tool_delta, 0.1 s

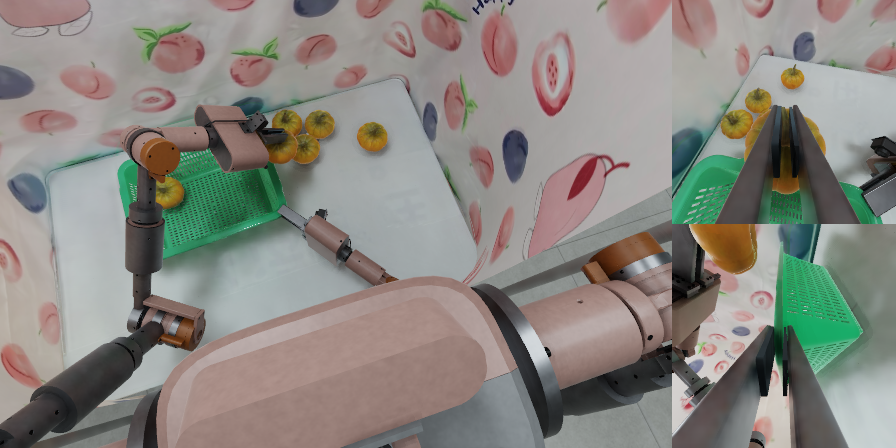R -114 842 306, -81 1 58, 0 100 -1, 7. L -120 742 443, 68 61 41, 53 -2 -85, 6. Camera 942, 0 95 31, 100 0 0

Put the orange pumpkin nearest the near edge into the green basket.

R500500500500500500493 L457482453494504502494
